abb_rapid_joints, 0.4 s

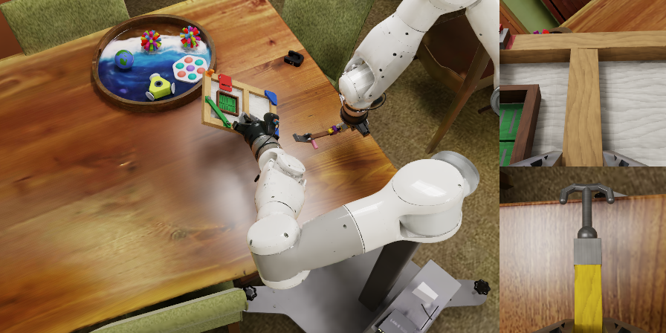R joints 41 -98 -64 -113 -50 -36 8, 332 -113 63, 10 -26 -96, -93 33 -18, 12. L joints 21 -29 20 -107 -41 2 29, 551 121 123, 85 -42 -31, -52 -63 -57, 18. Camera -33 693 1204, 36 -36 -86, -71 -70 0
T_ROB_R: MoveAbsJ [40.7,-97.6,-63.8,-112.9,-49.7,-36.3,7.5], vmax, fine, tool0;
T_ROB_R: g_MoveTo 11.8;
T_ROB_L: MoveAbsJ [20.6,-28.7,19.7,-107.1,-41.0,1.7,29.0], vmax, fine, tool0;
T_ROB_L: g_MoveTo 17.8;

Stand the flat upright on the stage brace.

T_ROB_R: MoveAbsJ [43.9,-94.5,-63.9,-117.6,-37.5,-27.4,16.8], vmax, fine, tool0;
T_ROB_R: g_MoveTo 0.0;
T_ROB_L: MoveAbsJ [19.0,-30.5,22.1,-98.7,-27.9,-5.3,25.2], vmax, fine, tool0;
T_ROB_L: g_MoveTo 0.0;
